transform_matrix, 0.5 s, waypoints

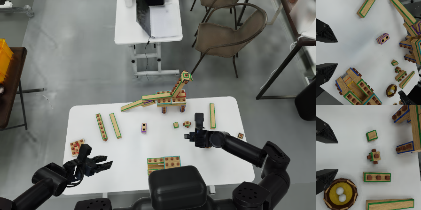R 439 -180 147, 34 4 -94, -8 -99 -7, 51. L 307 301 234, 33 -57 -75, -64 -72 26, 41. Camera 7 38 1464, 45 -2 -89, -7 -100 -1
right matrix: 0.938 -0.081 0.337 0.439 -0.099 -0.994 0.037 -0.180 0.332 -0.068 -0.941 0.147; gripper: 0.051
left matrix: 0.691 -0.641 0.334 0.307 -0.397 -0.723 -0.565 0.301 0.604 0.258 -0.754 0.234; gripper: 0.041

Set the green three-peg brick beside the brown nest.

right matrix: 0.858 -0.140 0.495 0.536 -0.121 -0.990 -0.071 -0.247 0.500 0.001 -0.866 0.049; gripper: 0.052
left matrix: 0.690 -0.642 0.334 0.307 -0.397 -0.722 -0.567 0.301 0.605 0.259 -0.753 0.233; gripper: 0.042
